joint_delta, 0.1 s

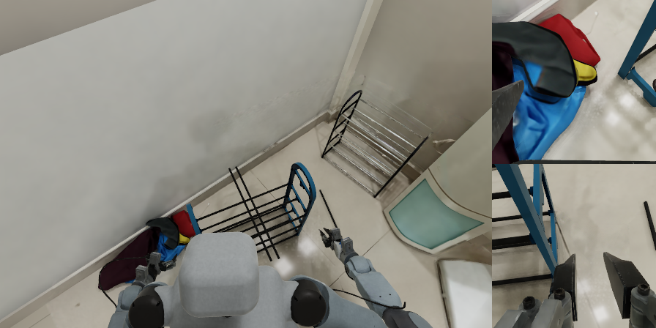R joints -115 26 39 96 55 7 -12, 367 -449 232, 76 23 -60, 29 -96 0, 25. L joints 118 -62 -48 -114 -25 9 18, 291 325 228, 77 -23 -60, -26 -96 4, 101. Camera -90 -47 1591, 54 -2 -84, -4 -100 0

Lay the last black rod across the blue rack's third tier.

R659510382388460480492501
